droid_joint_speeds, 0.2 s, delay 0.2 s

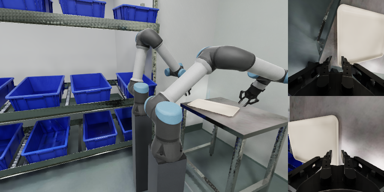R joints -178 -39 54 -93 -68 -29, 749 5 91, -21 37 -91, 44 -80 -42, 27. L joints -172 -79 124 -145 -113 -23, 483 355 94, 20 -37 -91, 44 -79 42, 27. Camera -254 -767 445, 25 93 -28, 97 -26 0

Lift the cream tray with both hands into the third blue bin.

[0.00, 0.00, 0.00, 0.00, 0.00, 0.00, 0.68, 0.00, 0.00, 0.00, 0.00, 0.00, 0.00, 0.68]
